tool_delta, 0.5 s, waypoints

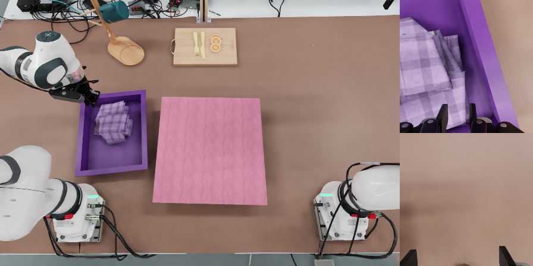R 581 531 586, 1 99 -16, 100 -1 -1, 89. L -489 927 486, -4 99 -16, -98 -1 18, 27. Camera 1038, -1 94 35, 100 1 0

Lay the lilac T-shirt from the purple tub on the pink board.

L491498552495492495501
